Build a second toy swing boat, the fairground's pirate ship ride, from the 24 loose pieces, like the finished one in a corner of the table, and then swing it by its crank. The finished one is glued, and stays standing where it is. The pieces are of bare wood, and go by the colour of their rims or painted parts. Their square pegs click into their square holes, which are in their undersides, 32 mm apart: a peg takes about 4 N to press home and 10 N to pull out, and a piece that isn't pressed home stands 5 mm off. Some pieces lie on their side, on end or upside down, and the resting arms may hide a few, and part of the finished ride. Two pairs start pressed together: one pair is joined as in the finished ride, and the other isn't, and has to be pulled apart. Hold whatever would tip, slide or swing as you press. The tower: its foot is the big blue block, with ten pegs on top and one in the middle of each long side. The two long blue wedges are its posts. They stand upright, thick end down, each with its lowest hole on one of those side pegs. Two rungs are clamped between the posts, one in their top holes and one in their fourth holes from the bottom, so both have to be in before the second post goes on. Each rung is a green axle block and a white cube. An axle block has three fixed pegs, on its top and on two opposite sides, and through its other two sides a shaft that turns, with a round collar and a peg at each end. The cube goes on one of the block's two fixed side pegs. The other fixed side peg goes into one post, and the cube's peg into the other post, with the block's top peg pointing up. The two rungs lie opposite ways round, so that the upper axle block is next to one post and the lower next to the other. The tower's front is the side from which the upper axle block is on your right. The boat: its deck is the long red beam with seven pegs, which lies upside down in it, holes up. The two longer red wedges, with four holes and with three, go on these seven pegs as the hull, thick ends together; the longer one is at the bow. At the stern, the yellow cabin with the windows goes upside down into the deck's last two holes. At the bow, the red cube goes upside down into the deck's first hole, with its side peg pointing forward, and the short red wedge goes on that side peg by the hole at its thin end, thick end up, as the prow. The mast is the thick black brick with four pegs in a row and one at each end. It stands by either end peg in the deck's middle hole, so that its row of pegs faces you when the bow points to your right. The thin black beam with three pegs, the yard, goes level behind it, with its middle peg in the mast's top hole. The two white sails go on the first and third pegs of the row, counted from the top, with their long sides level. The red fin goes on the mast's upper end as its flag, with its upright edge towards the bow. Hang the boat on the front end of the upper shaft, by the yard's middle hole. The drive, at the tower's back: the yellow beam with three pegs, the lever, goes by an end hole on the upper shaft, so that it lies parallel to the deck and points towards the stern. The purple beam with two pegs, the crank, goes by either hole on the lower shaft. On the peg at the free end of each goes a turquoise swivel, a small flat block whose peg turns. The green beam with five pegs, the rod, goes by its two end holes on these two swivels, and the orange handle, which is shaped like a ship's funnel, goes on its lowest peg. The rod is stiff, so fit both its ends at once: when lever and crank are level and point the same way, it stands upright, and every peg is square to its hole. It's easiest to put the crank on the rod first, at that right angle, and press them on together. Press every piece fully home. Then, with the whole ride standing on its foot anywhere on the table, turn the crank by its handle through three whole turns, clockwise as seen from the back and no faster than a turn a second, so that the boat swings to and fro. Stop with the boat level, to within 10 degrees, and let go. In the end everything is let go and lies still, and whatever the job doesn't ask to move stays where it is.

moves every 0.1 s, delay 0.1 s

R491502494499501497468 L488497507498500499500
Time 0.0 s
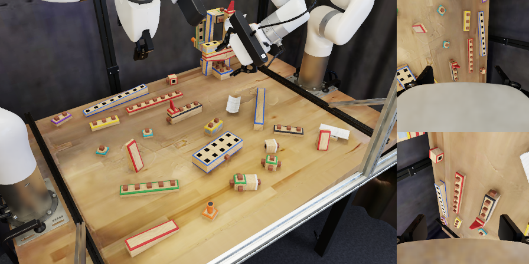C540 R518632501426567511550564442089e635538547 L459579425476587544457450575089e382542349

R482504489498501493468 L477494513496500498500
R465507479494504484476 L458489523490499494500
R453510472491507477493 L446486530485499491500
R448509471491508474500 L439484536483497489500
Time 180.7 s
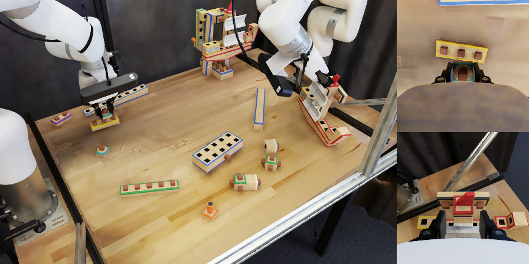C540 R592622461566570526522515404044e601536525 L419660467500600499585500553030e392533385

L461496512501540500490
L459496513500539500490
L457496514500539500490
L453496515500539500490
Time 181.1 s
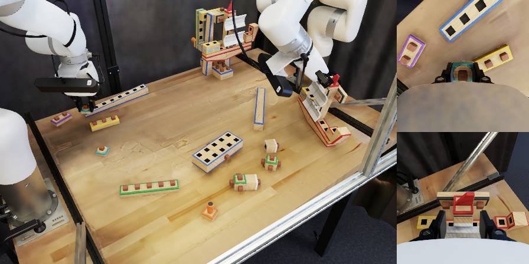C540 R592622461566570526522515404044e601536525 L402658472500600500600500491030e390533386

L449496516500538500490
L455500515500528500490
L463504512500518500490
L480514506500508500490
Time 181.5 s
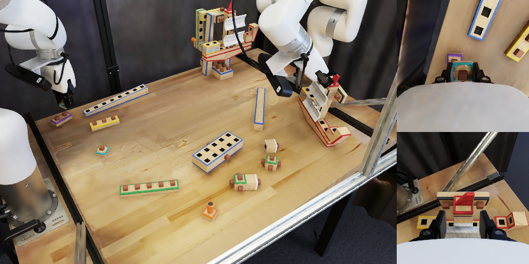C540 R592622461566570526522515404044e601536525 L385657477500600500584500446030e388533389

L493521502
L500515498
L500505498
hold
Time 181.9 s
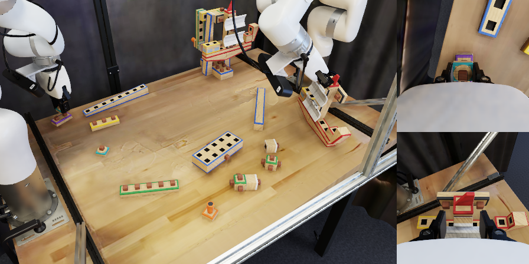C540 R592622461566570526522515404044e601536525 L380664479500600500580500440030e389534395

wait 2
L501501500
L501503500
L500504499
L500505499
L500503499
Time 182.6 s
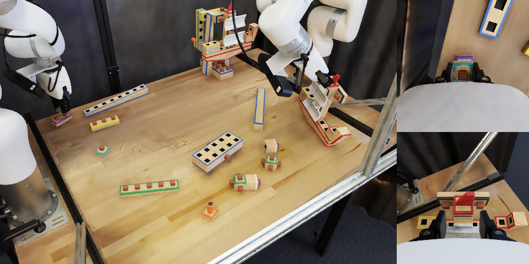C540 R592622461566570526522515404044e601536525 L380664479500600500580500440030e390534396

L500502499
L500502499
L500502499
L500502499
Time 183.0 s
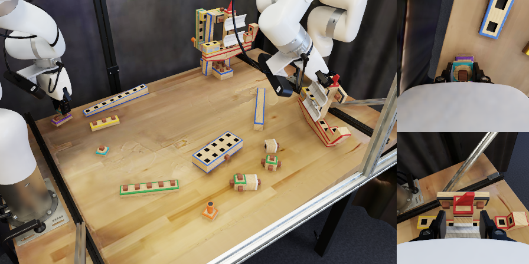C540 R592622461566570526522515404044e601536525 L380665479500600500580500440030e390535397

L501501499
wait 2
L500502500
L500504500
L500505499
L500506497
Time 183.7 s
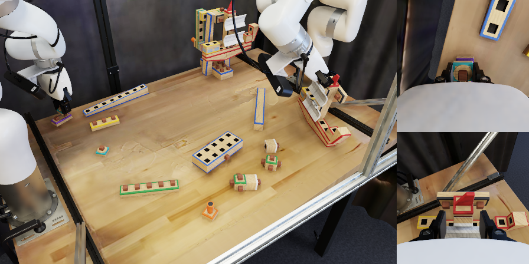C540 R592622461566570526522515404044e601536525 L381665479500600501580501440030e390535397

L500500500500500500490
L500500500
hold
hold
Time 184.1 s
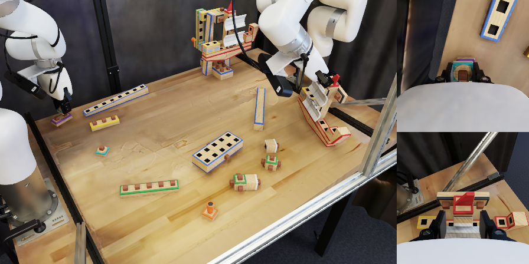C540 R592622461566570526522515404044e601536525 L381665480500600501580501440031e390535397

hold
L500500496
L500499494
L500500495
L499501499
hold
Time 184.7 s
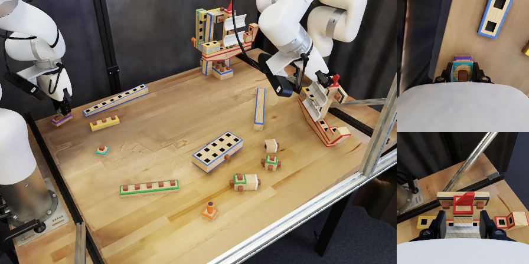C540 R592622461566570526522515404044e601536525 L381665478500600501580501440031e390534396

L499502499
L499502499
L499502498
hold
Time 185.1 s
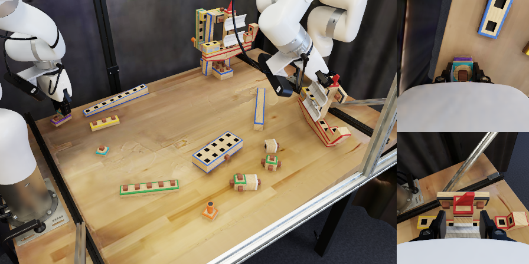C540 R592622461566570526522515404044e601536525 L381666478500600501580501440031e390534397

hold
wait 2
L500502500
L500504500499500500490
L500505499
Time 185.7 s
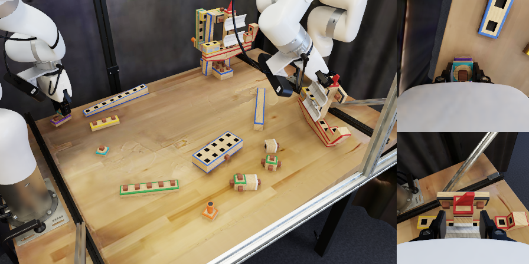C540 R592622461566570526522515404044e601536525 L381667478500600501580501440031e390535397

L500505500
L500505499
L500504497
L501503497
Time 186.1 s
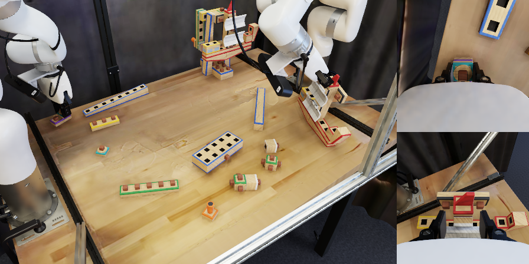C540 R592622461566570526522515404044e601536525 L380668478500600501580500440031e390535398

L501502498
L500502498
L500502498
L501502498
L501502498
L500502498
L500502498
L501502498499500500519
L501502498499500500519
L500502499499500500517
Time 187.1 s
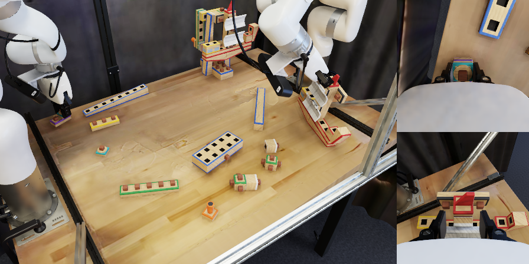C540 R592622461566570526522515404044e601536525 L380669478500600500580500440037e390535399

L500500500500500500505
hold
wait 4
L501489500
L501479500
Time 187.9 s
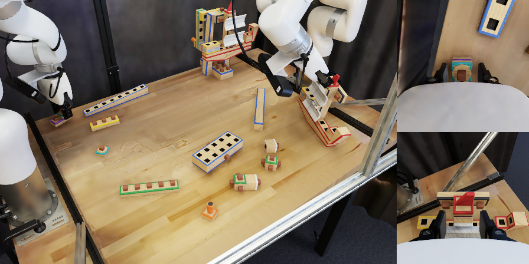C540 R592622461566570526522515404044e601536525 L381668477500600499580500440048e390535398

L510476495501502500509
L519479487501504501509
L537488472501508502506
L549495462502511503500
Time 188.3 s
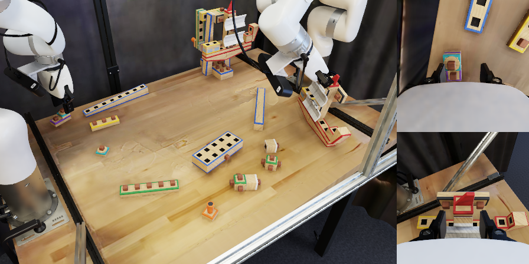C540 R592622461566570526522515404044e601536525 L386660473498600500578502437056e388533387

L556500454501514504500
L555500454501516505500
L554499455502518506500
L554499455502519506500
